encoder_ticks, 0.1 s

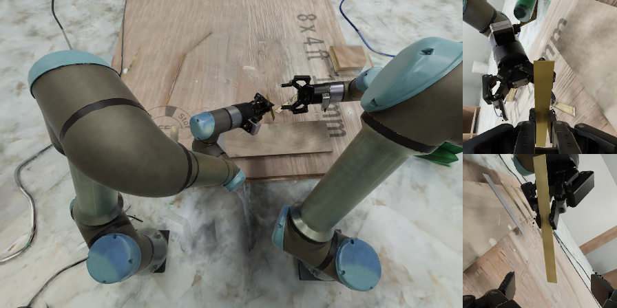R joints 62 -57 101 -73 -28 -34, 572 -188 119, 5 98 -21, 50 16 85, 87. L joints 40 -58 125 -223 -95 -100, 509 -130 141, 52 -75 -41, -42 20 -89, 16. Camera 73 0 775, 36 1 -93, 2 -100 -1
2754,1399,3194,1222,1732,1660,87,2499,1391,3470,-495,970,905,16

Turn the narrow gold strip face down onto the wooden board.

2757,1367,3219,1070,1697,1815,87,2486,1346,3494,-414,997,968,0
